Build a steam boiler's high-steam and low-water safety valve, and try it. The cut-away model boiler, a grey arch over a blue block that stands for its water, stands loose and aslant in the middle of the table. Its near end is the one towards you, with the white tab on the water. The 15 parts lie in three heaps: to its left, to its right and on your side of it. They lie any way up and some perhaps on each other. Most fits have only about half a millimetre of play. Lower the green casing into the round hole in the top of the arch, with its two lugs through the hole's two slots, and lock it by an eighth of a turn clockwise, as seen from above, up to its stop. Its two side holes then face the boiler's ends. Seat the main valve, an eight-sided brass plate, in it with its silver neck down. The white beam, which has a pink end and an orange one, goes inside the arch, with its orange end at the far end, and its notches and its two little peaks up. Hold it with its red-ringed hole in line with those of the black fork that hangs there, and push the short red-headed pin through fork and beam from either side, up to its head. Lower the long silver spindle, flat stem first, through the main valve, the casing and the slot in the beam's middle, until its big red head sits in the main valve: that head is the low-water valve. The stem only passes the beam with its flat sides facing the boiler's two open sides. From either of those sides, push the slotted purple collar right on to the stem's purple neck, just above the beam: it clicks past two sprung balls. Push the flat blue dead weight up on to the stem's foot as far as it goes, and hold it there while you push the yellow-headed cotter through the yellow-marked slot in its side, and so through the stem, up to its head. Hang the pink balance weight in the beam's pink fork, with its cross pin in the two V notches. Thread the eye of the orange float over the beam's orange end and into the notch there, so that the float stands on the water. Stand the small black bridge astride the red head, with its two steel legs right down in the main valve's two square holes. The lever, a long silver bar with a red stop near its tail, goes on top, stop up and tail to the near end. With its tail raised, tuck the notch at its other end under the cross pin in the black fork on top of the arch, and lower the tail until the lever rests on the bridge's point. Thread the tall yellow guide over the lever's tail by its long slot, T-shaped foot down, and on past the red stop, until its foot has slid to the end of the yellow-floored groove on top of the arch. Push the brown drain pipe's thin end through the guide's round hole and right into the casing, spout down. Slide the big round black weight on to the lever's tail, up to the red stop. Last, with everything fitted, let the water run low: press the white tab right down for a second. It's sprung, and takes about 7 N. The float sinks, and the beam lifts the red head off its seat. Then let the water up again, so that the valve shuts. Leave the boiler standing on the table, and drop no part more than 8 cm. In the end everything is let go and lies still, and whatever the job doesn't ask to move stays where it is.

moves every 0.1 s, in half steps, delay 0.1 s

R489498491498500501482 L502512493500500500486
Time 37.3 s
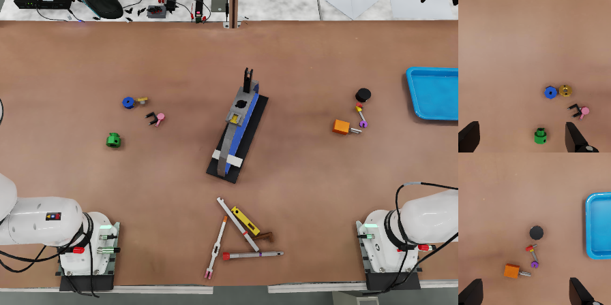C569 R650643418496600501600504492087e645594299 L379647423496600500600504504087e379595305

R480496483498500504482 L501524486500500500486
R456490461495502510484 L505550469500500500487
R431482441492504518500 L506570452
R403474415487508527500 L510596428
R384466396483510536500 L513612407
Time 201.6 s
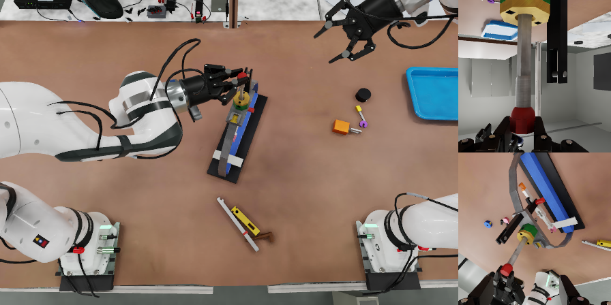C569 R562640375433574490554539425070e644589266 L514661369589515543457500590026e390588273

L509528508
L509526508
L509522508
L509516508
L509512508
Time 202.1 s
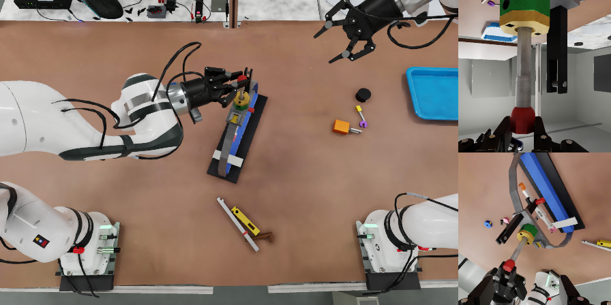C569 R562640375433574490554539425070e644589266 L514664369589515543457500590026e391588275

L509508508
L509508508
L508508506
L508506506
L507504505
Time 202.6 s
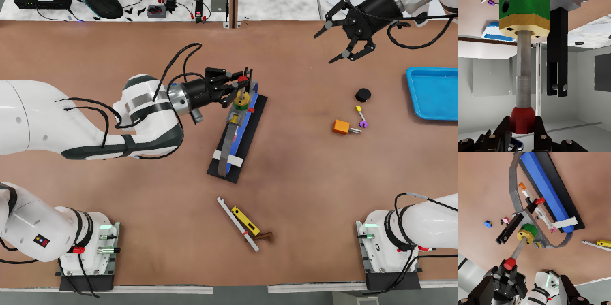C569 R562640375433574490554539425070e644589266 L515665370590514542457500590026e391588275

L504500505
L503496503
L503494503
L503494503
L503494503
L503494503
L503494503
L503494503
L501496502
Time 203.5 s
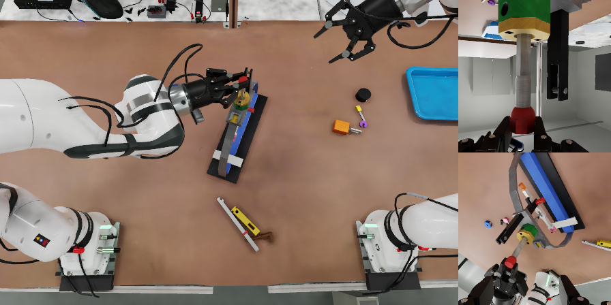C569 R562640375433574490554539425070e644589266 L515665370590513542458500591026e392588277

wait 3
L498506501
L497510500
L497516500499500498490
L496520501
L497520500
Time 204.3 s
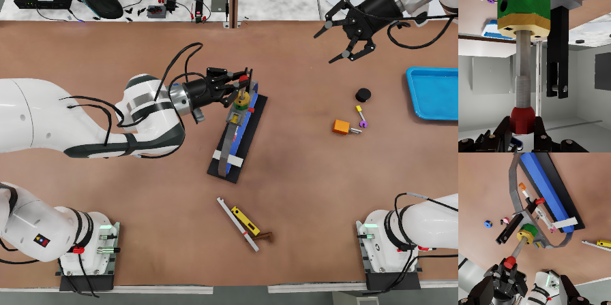C569 R562640375433574490554539425070e644589266 L516665370590513542457500590026e392588277

L496516498
L496512498
L496508498
L496508498
L496508498
L495508497
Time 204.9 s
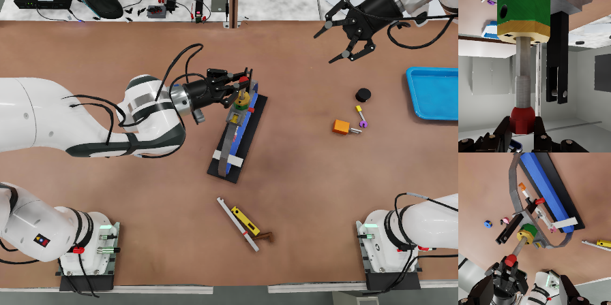C569 R562640375433574490554539425070e644589266 L516666371590513542457501590026e392588278

L495506497
L495506497
L496502498
L496500498
L497500497
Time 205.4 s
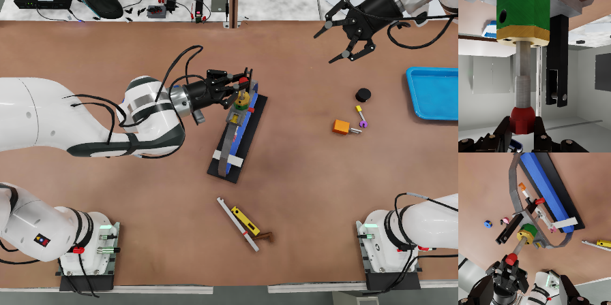C569 R562640375433574490554539425070e644589266 L516667371590512542458501591026e393588278

L497498497
L497498497
L497498497
L497498497
L497498497
L497498497
L497496497
L497496497
L497496497
L497496497
L497496497
L499496498
L500498497
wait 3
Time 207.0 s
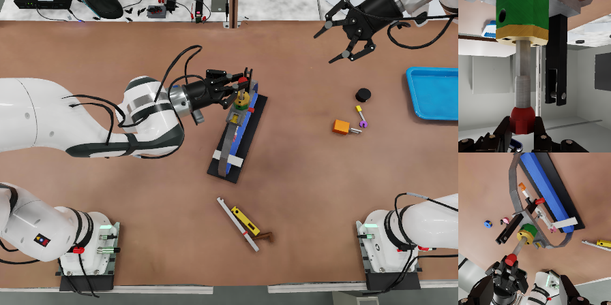C569 R562640375433574490554539425070e644589266 L515667370590512542457500590026e392588278

L500508497500502500490
L500514497
L500518497
L502522499
L503528497
L503532497
L504536499
L506540500
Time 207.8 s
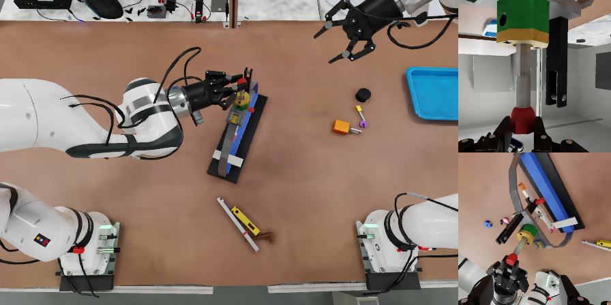C569 R562640375433574490554539425070e644589266 L515668370590511542458500591026e392588278

L505542503
L505544503
L505546503
L508544503
L508544503
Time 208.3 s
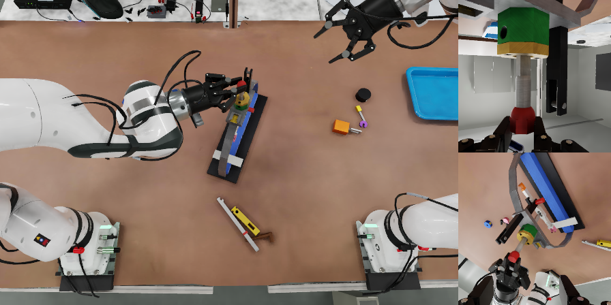C569 R562640375433574490554539425070e644589266 L514671370590511542458500591026e393589279

L508544503
L508542503
L508542503
L508542503
L507540502
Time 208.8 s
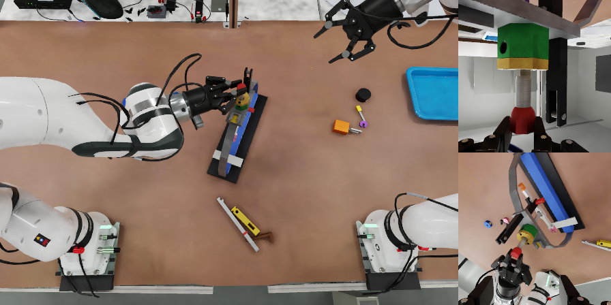C569 R562640375433574490554539425070e644589266 L514674370590511542458500591026e394589281

L507542502
L507544502
L507542502
L507544502
L507546502
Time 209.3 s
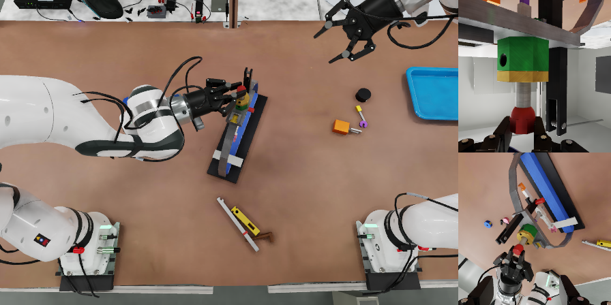C569 R562640375433574490554539425070e644589266 L514677370590511542458500591026e395589283

L507546502
L507548502
L507548502
L507546502
L506540500
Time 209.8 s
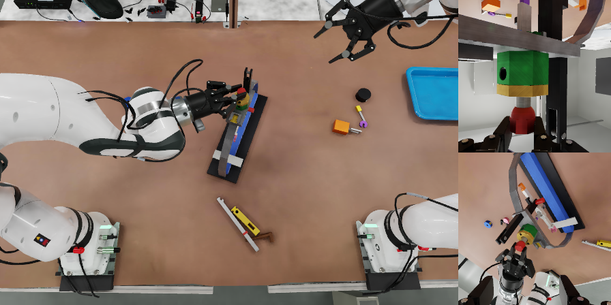C569 R562640375433574490554539425070e644589266 L515680370590511542458500591026e396590285

L506532500
L506528500
L506524500
L506524500
L506524500
L506522500
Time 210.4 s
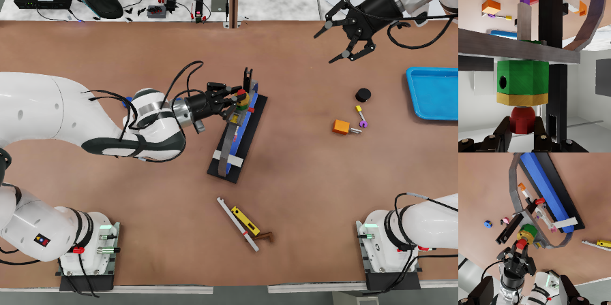C569 R562640375433574490554539425070e644589266 L515682370590512542458500591026e397590286

L504518502
L504510502
L503506500
L503506500
L503506500
L502504499500500500534
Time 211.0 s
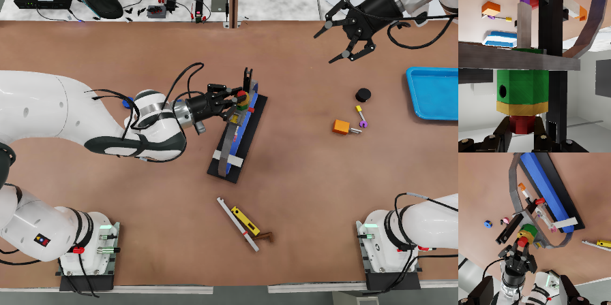C569 R562640375433574490554539425070e644589266 L515684370590511542458500591026e398591287

L502502499500500500534
L502502499500500500534
L500498500500500500525
R510510502500498497484 L490488501502498499513
R520522504499498496484 L479480500
